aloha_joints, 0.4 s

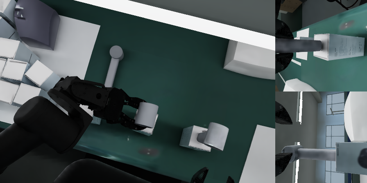R joints 49 -28 26 -89 -147 65 72, 134 -222 279, 97 -10 21, 10 99 0, 62. L joints 11 34 -26 -145 160 -47 70, 234 11 274, 1 -74 -67, 100 1 0, 30. Camera 159 12 964, 20 6 -98, 27 -96 0
[0.190, 0.589, -0.445, -2.537, 2.789, -0.824, 1.229, 0.29, 0.847, -0.493, 0.459, -1.551, -2.560, 1.131, 1.265, 0.59]

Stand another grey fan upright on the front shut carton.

[0.205, 0.590, -0.442, -2.517, 2.792, -0.796, 1.214, 0.00, 0.847, -0.493, 0.459, -1.551, -2.560, 1.131, 1.265, 0.60]
